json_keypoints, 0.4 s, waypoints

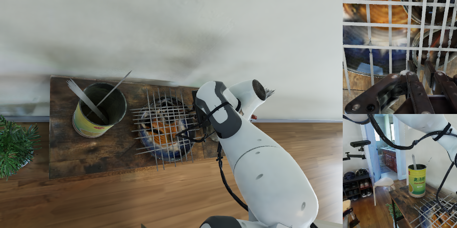R 615 -326 70, 2 2 -100, 100 9 2, 19. Camera 447 197 769, 20 -51 -84, -12 -86 49
{"arm": {"points": [612.5, -328.4, 190.1, 595.2, -327.2, 69.7, 634.3, -323.8, 70.5]}}

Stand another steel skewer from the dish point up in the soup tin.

{"arm": {"points": [614.0, -329.1, 188.8, 597.5, -327.6, 68.4, 636.0, -324.2, 69.4]}}
